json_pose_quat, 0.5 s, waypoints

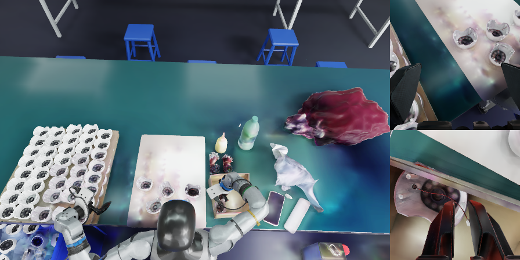R 239 -161 54, -18 29 -94, 89 46 -3, 13. L 169 334 232, 70 -43 -57, -51 -86 2, 82. Camera -148 -29 1180, 57 -1 -82, 1 -100 2
{"right": {"position": [0.239, -0.161, 0.054], "rotation": [0.155, -0.512, -0.841, -0.078], "gripper": 0.013}, "left": {"position": [0.169, 0.334, 0.232], "rotation": [0.132, 0.856, -0.230, 0.443], "gripper": 0.082}}

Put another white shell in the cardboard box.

{"right": {"position": [0.240, -0.159, 0.105], "rotation": [0.159, -0.513, -0.840, -0.083]}}
